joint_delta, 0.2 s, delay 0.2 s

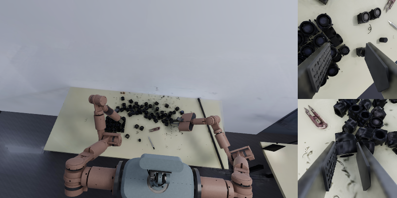R joints -57 65 59 -83 71 70 -51, 500 -128 67, 20 68 -71, 96 -29 -1, 25. L joints -127 -102 85 -101 -16 136 16, 449 296 137, 0 -41 -91, -53 -78 35, 46. Camera -89 40 1396, 51 3 -86, 9 -100 1

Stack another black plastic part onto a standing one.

R549599455528443517530494 L526529517517358434673499
